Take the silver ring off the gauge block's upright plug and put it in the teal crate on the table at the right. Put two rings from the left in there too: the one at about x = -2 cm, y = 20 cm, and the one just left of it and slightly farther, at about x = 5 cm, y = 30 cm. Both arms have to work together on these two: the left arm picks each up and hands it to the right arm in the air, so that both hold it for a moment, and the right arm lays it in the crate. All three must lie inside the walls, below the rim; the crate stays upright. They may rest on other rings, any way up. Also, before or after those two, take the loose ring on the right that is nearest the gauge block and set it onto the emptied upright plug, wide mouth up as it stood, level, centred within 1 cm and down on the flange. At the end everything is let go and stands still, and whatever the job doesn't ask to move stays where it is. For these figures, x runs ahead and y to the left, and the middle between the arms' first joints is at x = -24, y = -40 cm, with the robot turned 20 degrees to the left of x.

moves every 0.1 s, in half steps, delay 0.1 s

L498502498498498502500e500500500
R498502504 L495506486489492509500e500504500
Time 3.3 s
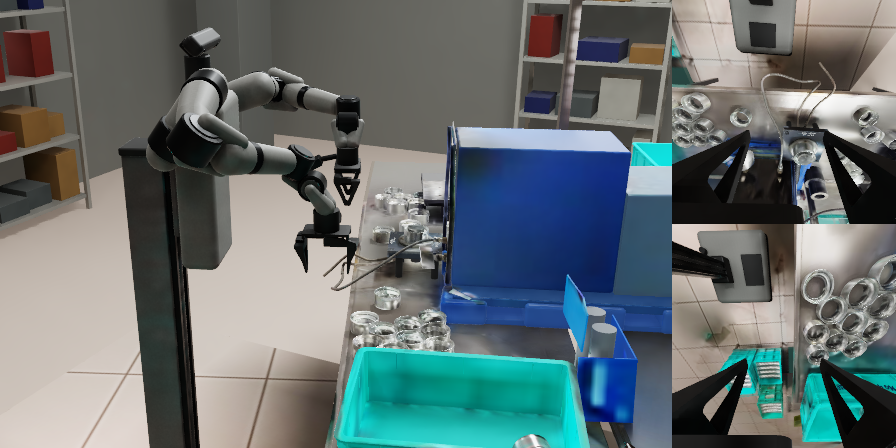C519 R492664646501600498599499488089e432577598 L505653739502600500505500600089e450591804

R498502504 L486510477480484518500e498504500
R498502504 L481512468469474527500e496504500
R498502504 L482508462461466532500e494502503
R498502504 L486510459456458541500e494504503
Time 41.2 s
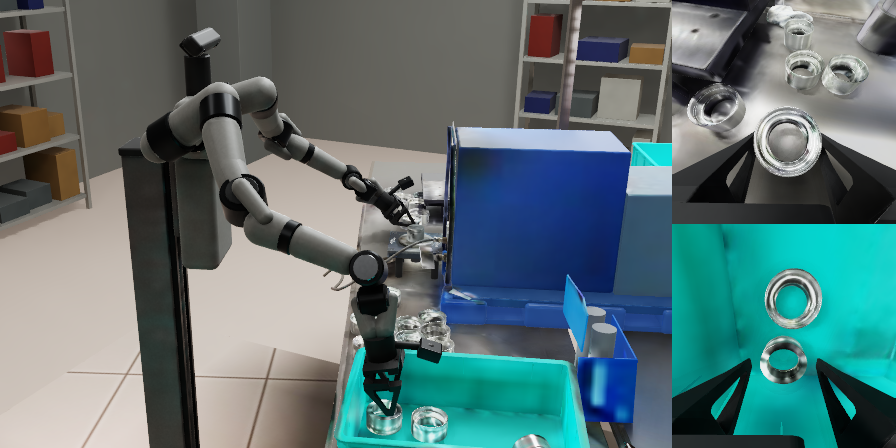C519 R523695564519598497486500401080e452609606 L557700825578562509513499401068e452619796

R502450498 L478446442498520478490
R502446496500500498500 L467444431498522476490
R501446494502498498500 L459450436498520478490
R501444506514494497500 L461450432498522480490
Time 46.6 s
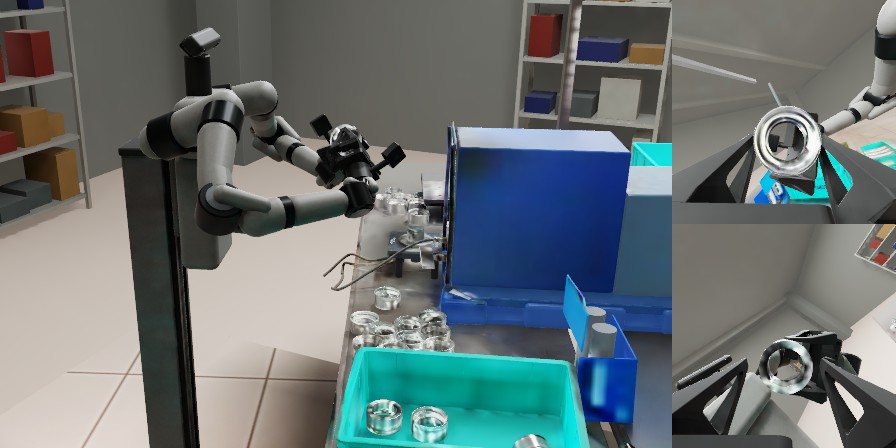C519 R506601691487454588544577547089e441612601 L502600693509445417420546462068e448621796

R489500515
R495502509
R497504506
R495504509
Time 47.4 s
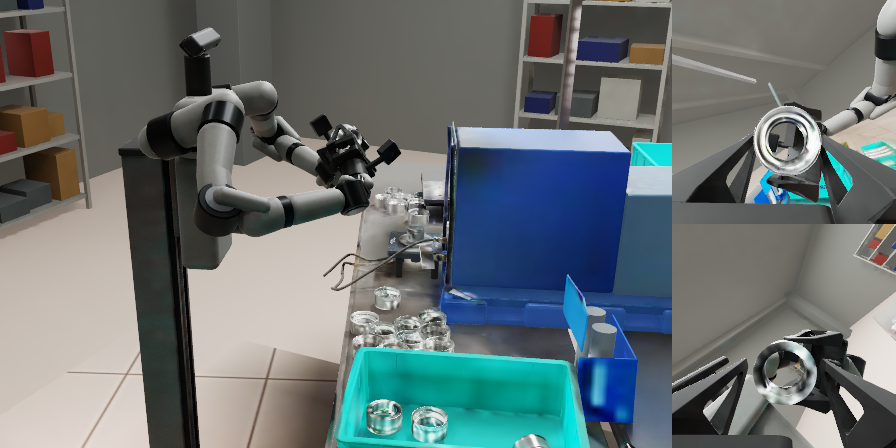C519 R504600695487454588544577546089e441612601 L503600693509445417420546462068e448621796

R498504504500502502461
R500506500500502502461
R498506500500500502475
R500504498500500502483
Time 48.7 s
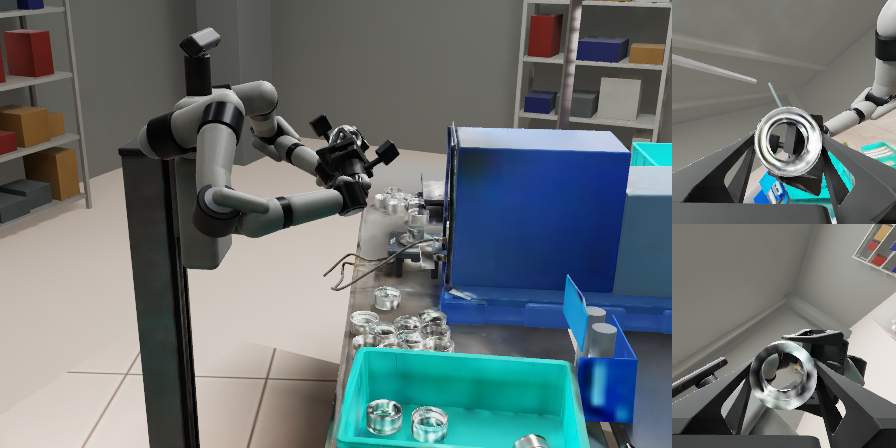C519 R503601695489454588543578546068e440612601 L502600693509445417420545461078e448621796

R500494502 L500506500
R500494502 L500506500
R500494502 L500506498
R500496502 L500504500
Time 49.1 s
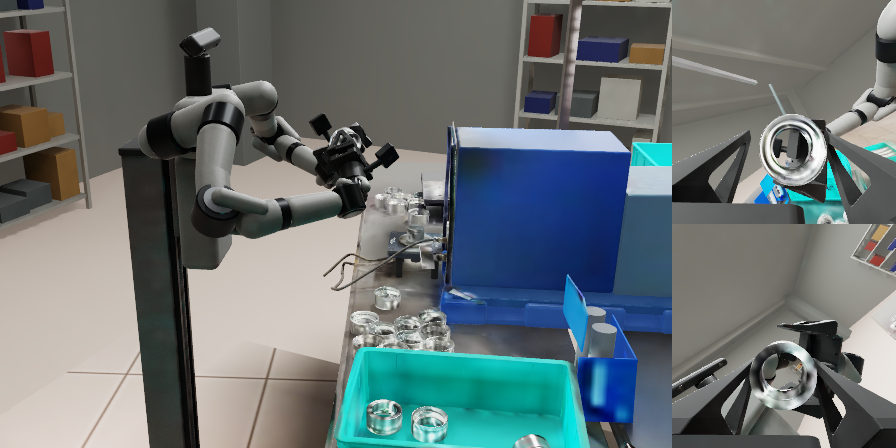C519 R503602695490454588543578546068e440612601 L502599693509445417420545461088e448621796

hold
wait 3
R510514497492504499490e500496500
R539558484472514497490e500494496
R582618453443530498490e499488494
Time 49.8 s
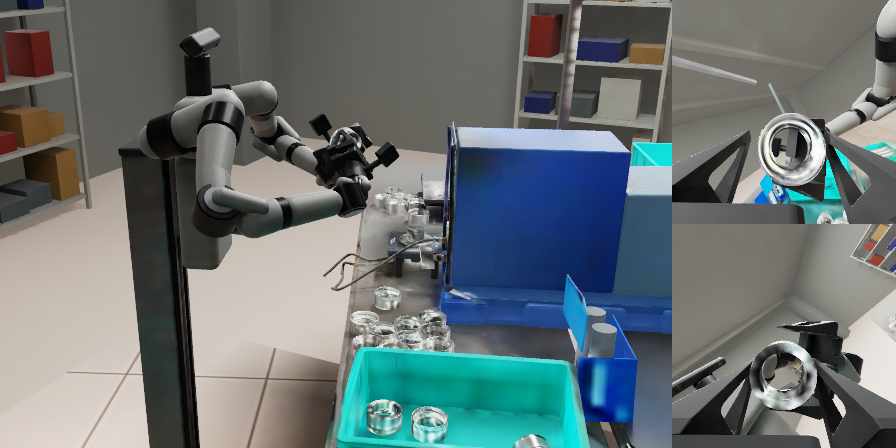C519 R504603695490458590544579542068e440612601 L502600693509445417420546461088e448621796

R619674405417544498490e497484492
R637704343400556502490e495480488
R639710269390564505490e493476487
R578620339434540505490e495484490
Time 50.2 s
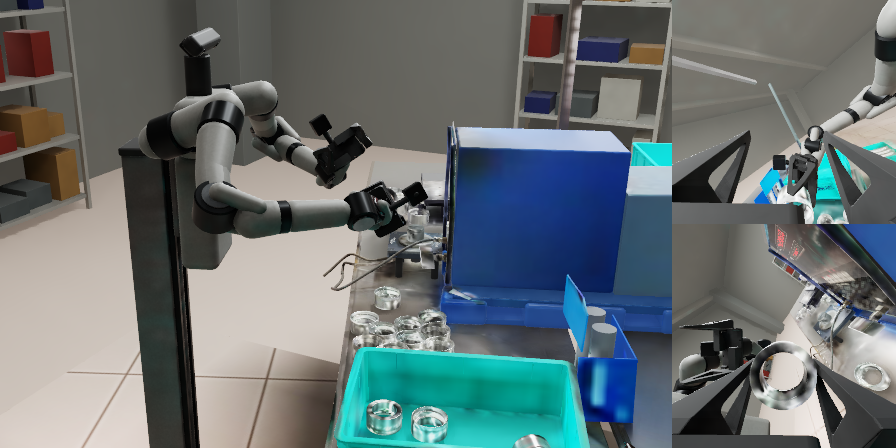C519 R529639672522516596548584475068e440610600 L502600693509445417420546461088e448621796

R560604301430544507490e493484491
R552610223409554511490e495484492
R536588267429546509490e495484492
R499556257435544513490e491480491
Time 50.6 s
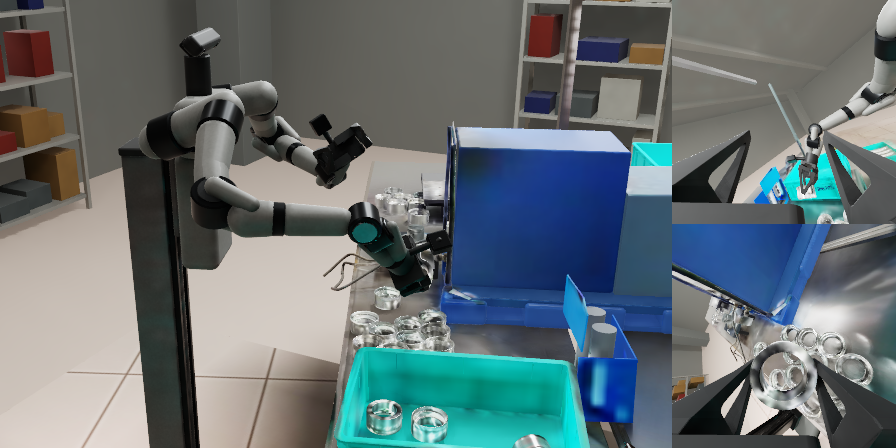C519 R542663624548565559524555420068e439607599 L502600693509445417420546461088e448621796

R481532241429548515490e497486494
R478524285443540512490e497488494
R457500311451534513490e493482493
R460490345457528512490e500490496
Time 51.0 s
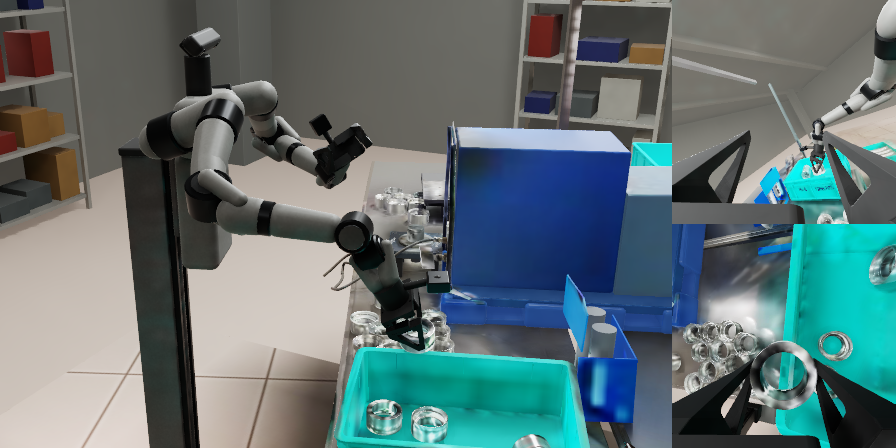C519 R537670580550585513495519402068e438604597 L502600693509445417420546461088e448621796

R457492352461528512490e500490498
R474488424483514506490e498490496
R498488484
R504490496
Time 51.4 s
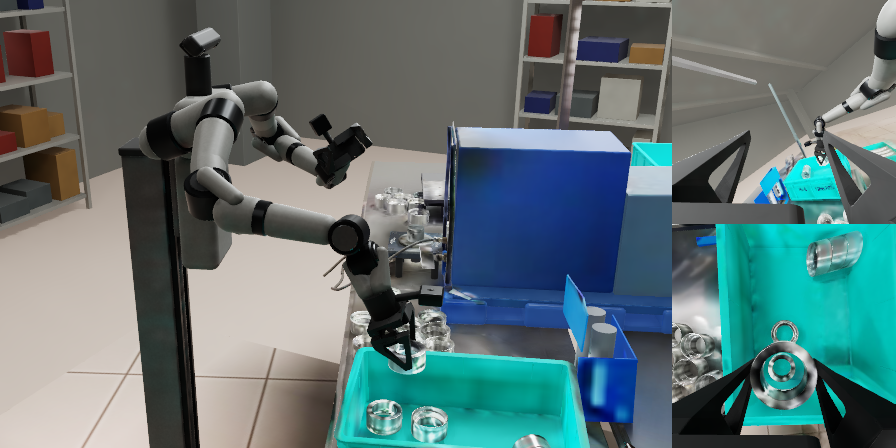C519 R531670560545589491481500402068e438603597 L502600693509445417420546461088e448621796

R501492494
R501492492
R502492496
R500494496
hold
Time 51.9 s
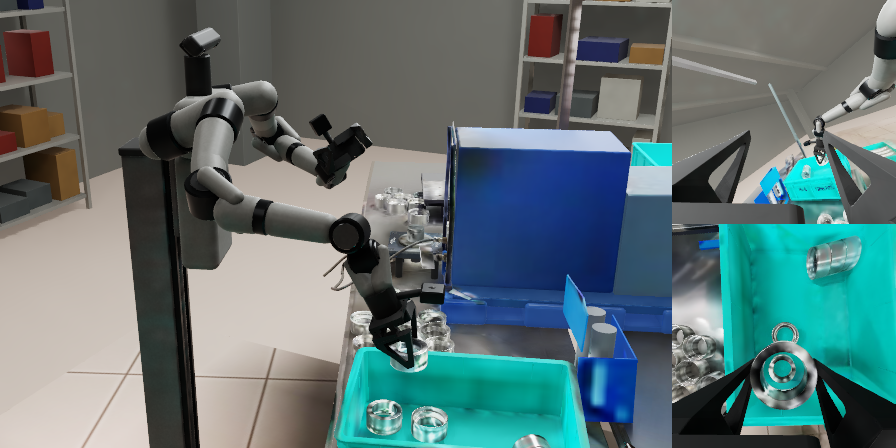C519 R532669560545589491481500402068e438603597 L502600693509445417420546461088e448621796

hold
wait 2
L510508495503498506500e504498498
L539534484510496517500e514496495
L573572468519492532500e527492487
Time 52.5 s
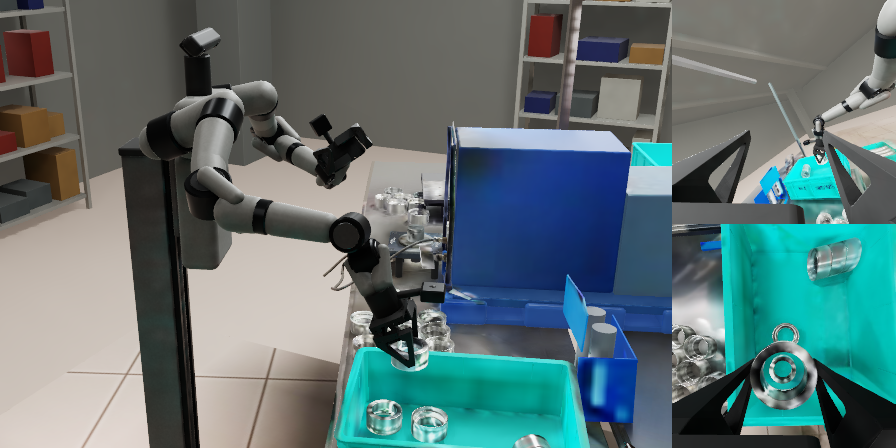C519 R532669561546588491481500402068e438603597 L504602692511446416419544462088e449621796

L594610458531488545500e540486480
L591642450542490552500e548478475
L582674455550492557500e555470472
L563698469558492558500e559462468
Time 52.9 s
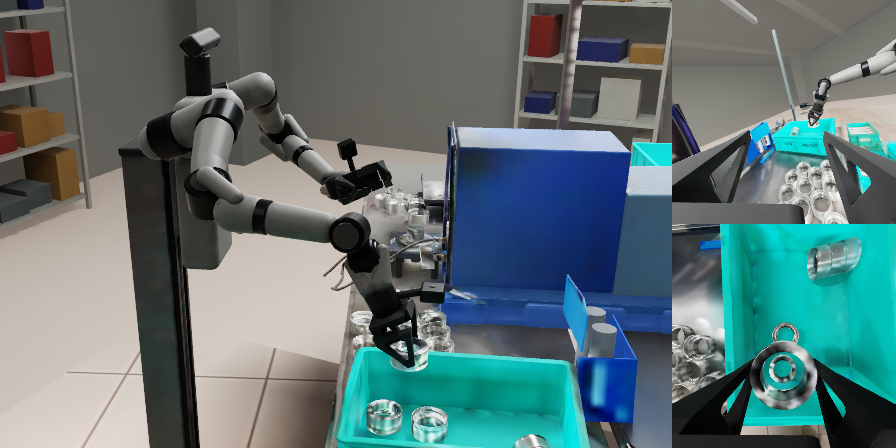C519 R532669561546589491481500402068e438602597 L521629684531477408410523464088e456617792

L537708490566494554500e557456466
L520700522569496547500e553452464
L511676551566496539500e547452467
L507640568559496530500e537454472
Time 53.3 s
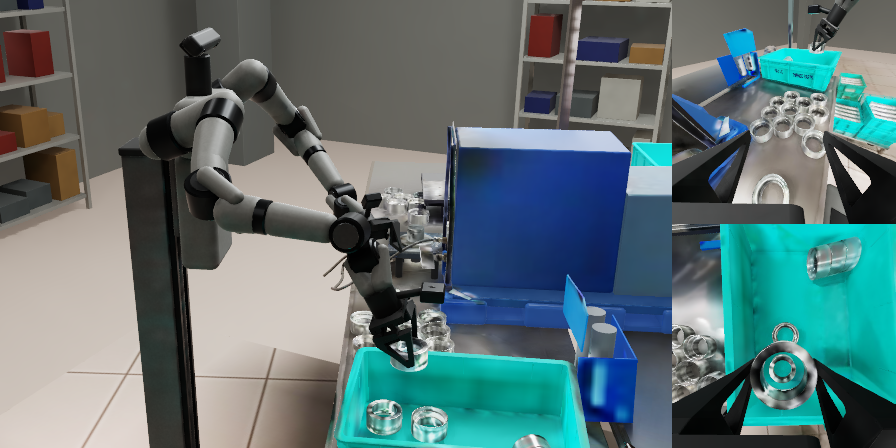C519 R532669561546589491481500402068e438602597 L526673686533534412406503466088e465610786

L505596566546496521500e528464477
L506550542529496511500e516476484
L505514514512498503500e509488493
hold
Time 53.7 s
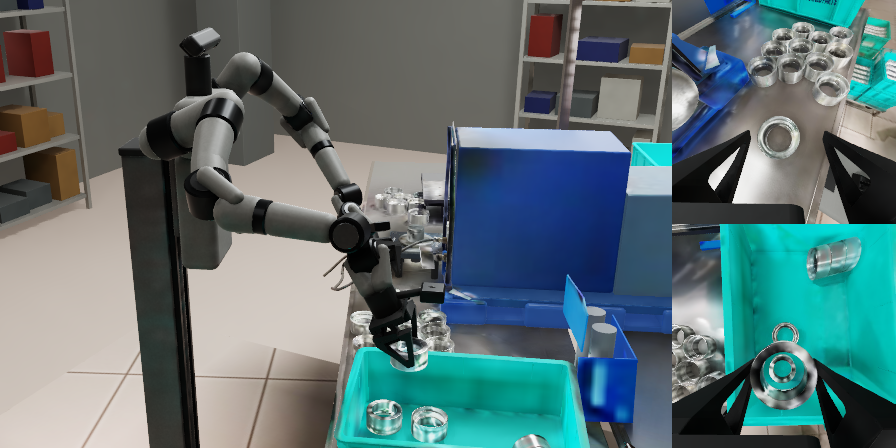C519 R532669561546589491481500402068e438602597 L526692697528561426407500464088e470604783

hold
hold
hold
R502512500 L504504496
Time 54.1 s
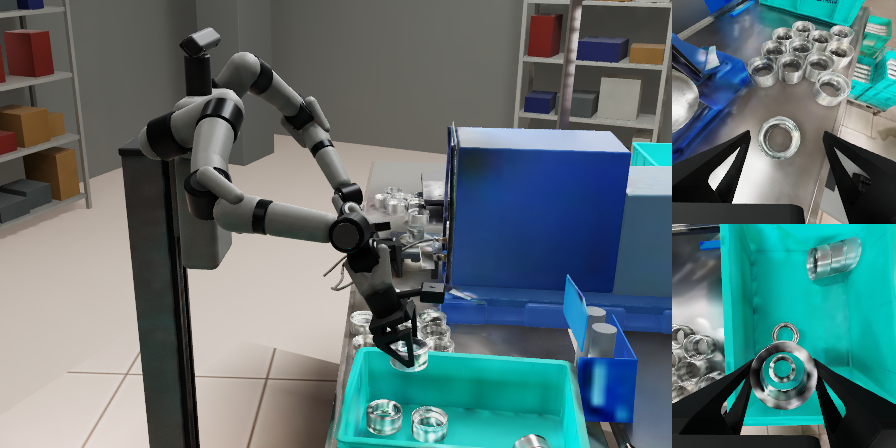C519 R532669561546589491481500402068e438603597 L526692697528561426407500464088e471604782

R502524502 L508510495
R502532502 L510512495
R503538508 L510512495
R503538506 L509512493
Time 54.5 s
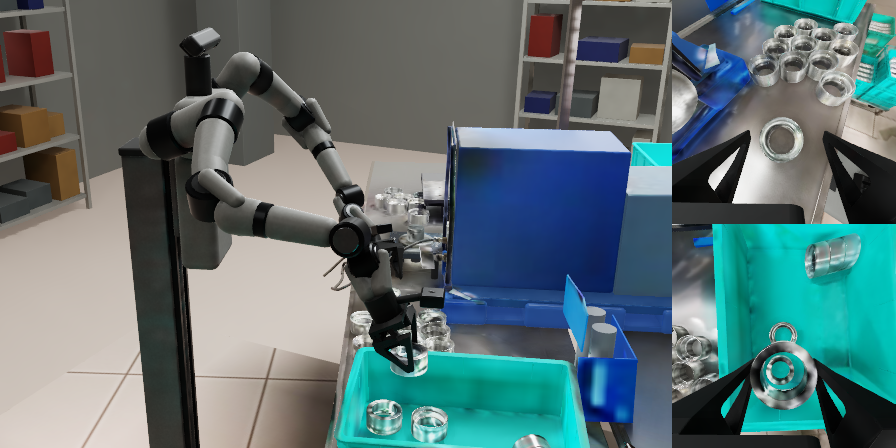C519 R531672560545589490480499402068e439604597 L528693697529562427407501463088e471604781

R503536508 L507514493
R503536508 L505516493
R503536508 L505516493
R501536506 L503514492
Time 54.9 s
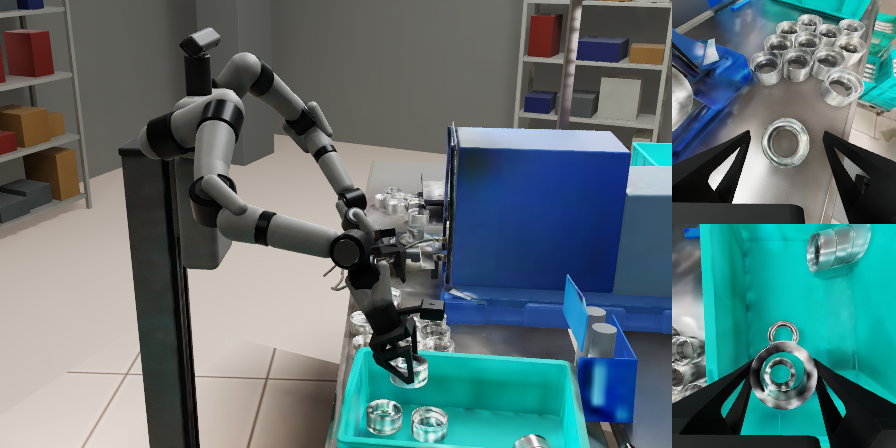C519 R532678560545589489480498402068e440607599 L530696696529562427407500463088e472607779

R503536506 L503514492
R503536508 L503514494
R503536508 L504516496
R503534508 L502516498
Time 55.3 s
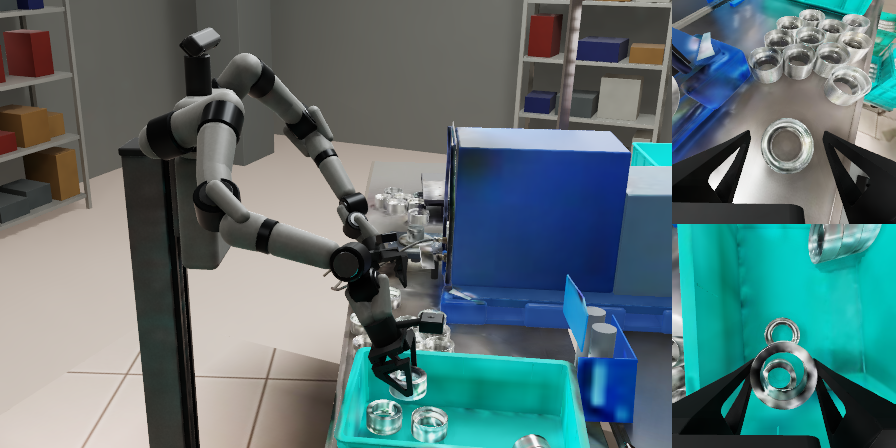C519 R532684559545589489480498402068e441610600 L531699695529562427407500463088e473609778

R501534508 L500516496
R503534508 L498516496
R503536508 L498516496
R501534508 L498516496
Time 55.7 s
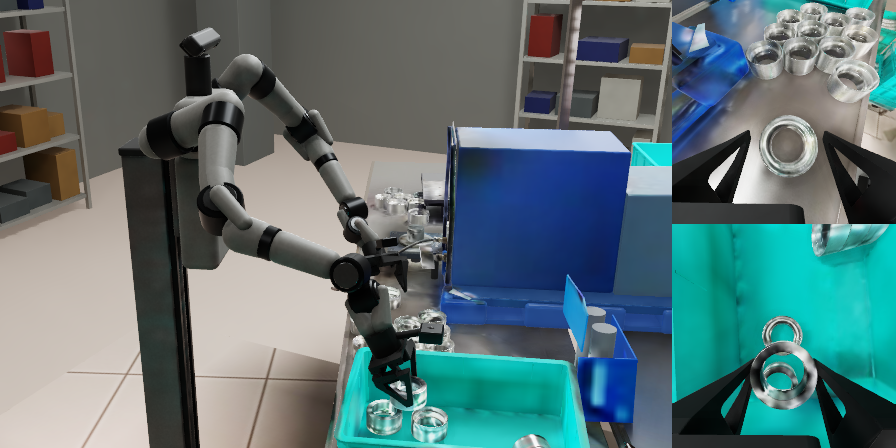C519 R531690559545589489480498402068e443612602 L531702695529562427407500463088e473611776

R505524510 L500516498
R507518507 L500514496
R505516508 L500512498
R505508508500498498514 L498506496498502500461
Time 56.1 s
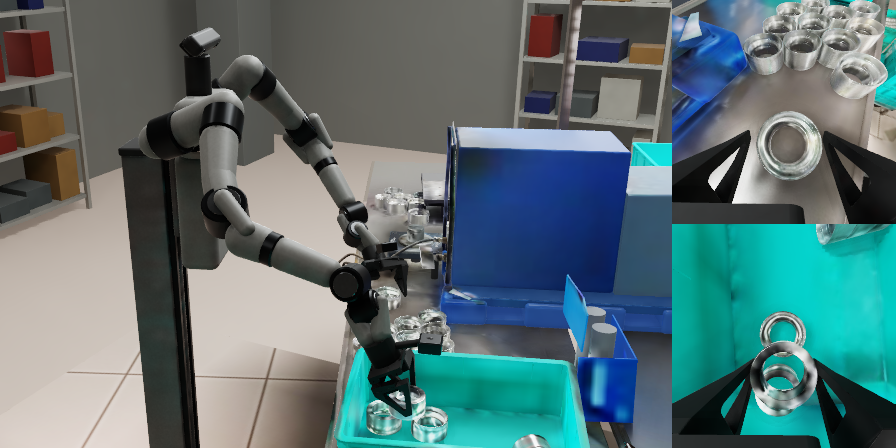C519 R531694559545589490480499402068e444614603 L531705695529562427407500463088e473613775

R507502507500498498513 L498502498498502500461
R505502508502498500512 L500500498498502500474
R499508506 L502500498498500498483
R496508504 L502500498498500498483
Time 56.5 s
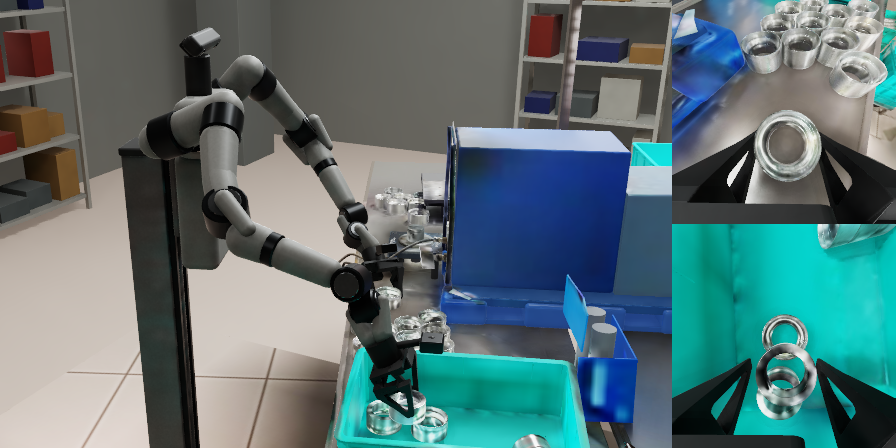C519 R532693560546588490480499402080e444614603 L530705695528562427407500464067e473614775

R497510506 L500500498500500500483
R497510506
R498488504 L500480500
R498464504 L500460500
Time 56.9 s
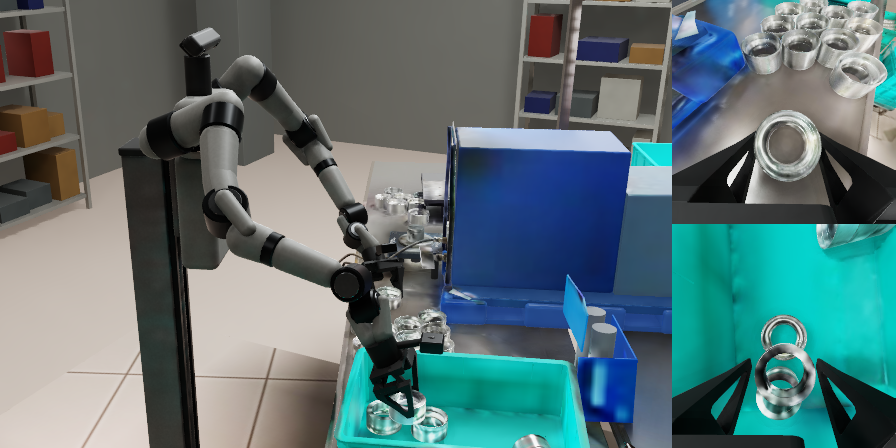C519 R533694560546588490480499402080e444614603 L530705695528562427407499464067e473614775

R500468502 L504462498
R497486492 L515478507
R493502495 L513490507
R494502497 L509494507
